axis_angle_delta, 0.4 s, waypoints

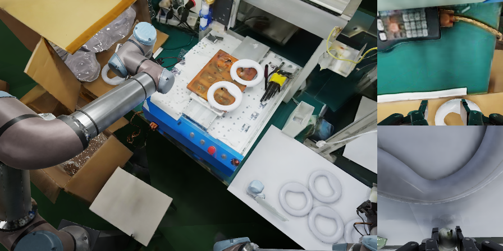R 470 -775 25, 70 -25 -67, 34 94 0, 26. L 760 306 134, 16 34 -93, -90 43 1, 49. Camera 186 -100 994, 39 11 -91, 28 -96 0

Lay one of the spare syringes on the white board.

right position: -1.2 0.9 1.8; rotation: 0.45 0.88 -0.16 0.3; gripper: 4.0
left position: 0.0 0.0 0.0; gripper: 4.9
